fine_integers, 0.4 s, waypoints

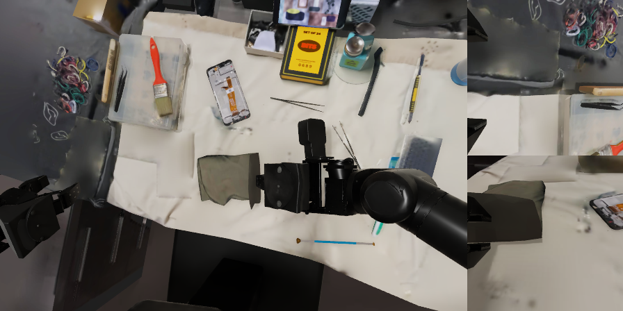R 248 -121 36, -2 71 -70, 0 -70 -71, 22. L 243 353 141, 45 -7 -89, -16 -99 0, 83. Camera 303 -205 721, 1 23 -97, 0 -97 -23
24847,-12100,3609,-23503,-57,243,2170,24342,35276,14059,30079,-2432,7198,8286

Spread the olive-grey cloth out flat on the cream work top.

24746,-12276,3430,-23575,-51,253,2635,24342,35277,14058,30089,-2431,7192,8264
